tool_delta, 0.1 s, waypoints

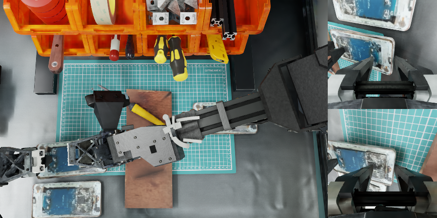R -133 653 11, -36 93 -3, 93 37 9, 39. L -267 651 -8, 41 91 5, -91 42 -9, 39. Camera 689, 3 98 18, 100 -3 0

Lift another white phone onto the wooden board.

R497511451505501502500 L503456496502501497499
